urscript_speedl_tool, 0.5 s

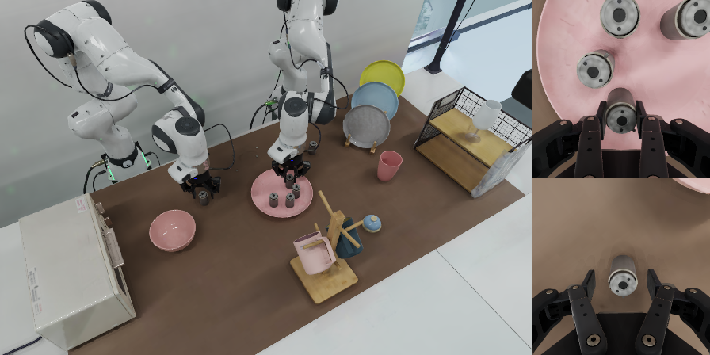R -225 1057 770, 1 100 0, -100 1 4, 62. L 86 1052 843, 0 100 0, -100 0 3, 32. Camera 1100, 0 78 63, 100 0 0

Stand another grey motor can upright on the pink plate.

speedl(in_tool([-0.002, -0.001, 0.001, 0.01, -0.01, -0.01]), a=5) # right
rq_move(86) # right
speedl(in_tool([0.000, 0.000, 0.000, 0.00, 0.00, 0.00]), a=5) # left
rq_move(241) # left
